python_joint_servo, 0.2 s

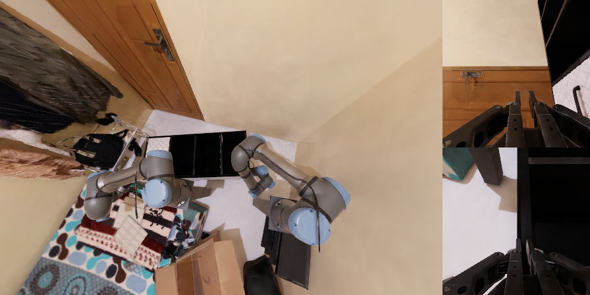R joints -40 -204 -105 58 113 -49, 229 -75 342, -10 49 -87, 98 20 0, 11. L joints 23 -193 -34 -132 50 268, 90 863 528, 89 -45 -2, -2 0 -100, 15. Camera 71 -20 1598, 31 15 -94, 18 -98 -10
right.servo_j([-0.702, -3.557, -1.831, 1.013, 1.977, -0.850])
right.gripper.move(0.011)
left.servo_j([0.410, -3.372, -0.592, -2.301, 0.875, 4.672])
left.gripper.move(0.015)

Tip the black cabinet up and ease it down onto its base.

right.gripper.move(0.010)
left.servo_j([0.408, -3.365, -0.601, -2.298, 0.873, 4.673])
